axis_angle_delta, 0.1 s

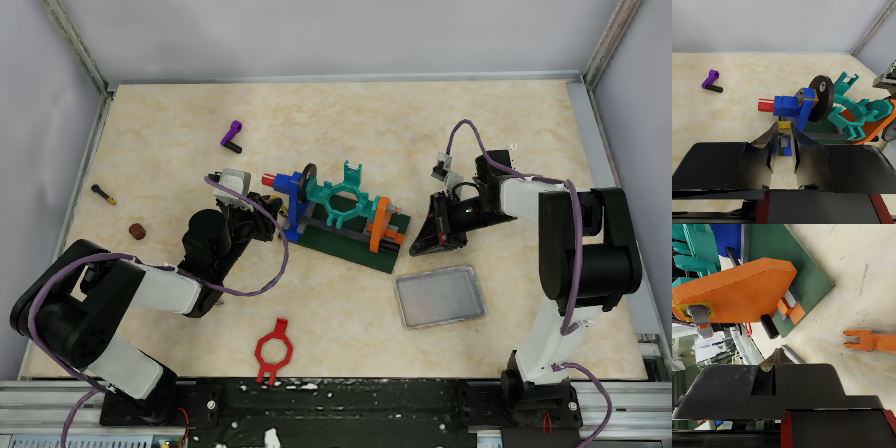R 280 -146 53, 6 82 -57, 21 -57 -79, 0. L 355 122 109, 91 -39 -13, -36 -91 21, 19. Camera -167 -35 953, 49 4 -87, 1 -100 -4

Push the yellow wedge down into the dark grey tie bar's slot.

right position: 0.0 0.0 0.0; gripper: 0.0
left position: 0.0 -0.1 -0.2; rotation: -0.39 -0.89 -0.23 0.6; gripper: 0.0
